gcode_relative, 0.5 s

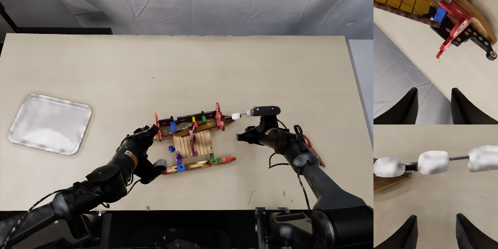R 296 -237 85, 45 14 -88, 14 -99 -9, 36. L 242 107 215, 71 -19 -68, -39 70 -60, 29. Camera 7 2 933, 34 -2 -94, 0 -100 2

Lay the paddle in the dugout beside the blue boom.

T1 G91 G1 X10.4 Y-55.4 Z-11.0 A-6.8 B10.2 C7.5 S42.0
T2 G91 G1 X-3.5 Y-0.1 Z7.7 A7.8 B-7.9 C-9.8 S27.8
